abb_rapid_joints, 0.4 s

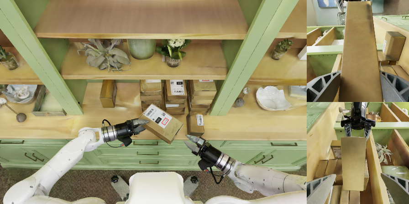R joints 63 -19 -126 -121 -33 -5 -62, 347 -157 221, 59 81 0, 0 0 100, 73. L joints -124 23 148 -101 41 -39 21, 428 39 219, 28 -96 -4, 2 5 -100, 48. Camera -3 3 1085, 54 0 -84, -1 -100 -1
T_ROB_R: MoveAbsJ [62.9,-18.8,-125.5,-120.8,-32.6,-4.6,-62.3], vmax, fine, tool0;
T_ROB_R: g_MoveTo 72.7;
T_ROB_L: MoveAbsJ [-124.1,22.8,148.1,-101.0,40.7,-38.5,20.7], vmax, fine, tool0;
T_ROB_L: g_MoveTo 48.0;

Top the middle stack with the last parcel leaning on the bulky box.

T_ROB_R: g_MoveTo 73.1;
T_ROB_L: MoveAbsJ [-124.7,26.3,148.6,-98.0,40.9,-40.9,21.6], vmax, fine, tool0;
T_ROB_L: g_MoveTo 4.7;
